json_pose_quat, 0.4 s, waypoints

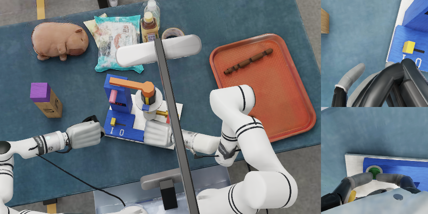R 290 -22 42, 14 -3 -99, 33 94 2, 5, tips 4 100 114, -12 108 146, -14 79 83, -30 81 74, -49 81 77. L 358 200 106, 37 -6 -93, -18 -98 0, 32, tips 5 91 123, 27 121 145, 27 71 84, 38 79 72, 51 86 60. Camera -53 46 1417, 31 -7 -95, -22 -98 0
{"right": {"position": [0.290, -0.022, 0.042], "rotation": [0.071, 0.169, 0.983, -0.004], "gripper": 0.005, "thumb": [0.004, 0.100, 0.114], "index": [-0.012, 0.108, 0.146], "middle": [-0.014, 0.079, 0.083], "ring": [-0.030, 0.081, 0.074], "little": [-0.049, 0.081, 0.077]}, "left": {"position": [0.358, 0.200, 0.106], "rotation": [0.016, 0.978, -0.088, 0.191], "gripper": 0.032, "thumb": [0.005, 0.091, 0.123], "index": [0.027, 0.121, 0.145], "middle": [0.027, 0.071, 0.084], "ring": [0.038, 0.079, 0.072], "little": [0.051, 0.086, 0.060]}}

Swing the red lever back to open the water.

{"right": {"position": [0.289, -0.023, 0.050], "rotation": [0.071, 0.168, 0.983, -0.008], "gripper": 0.011, "thumb": [0.004, 0.100, 0.115]}, "left": {"position": [0.357, 0.201, 0.107], "rotation": [0.017, 0.977, -0.089, 0.191], "gripper": 0.038}}
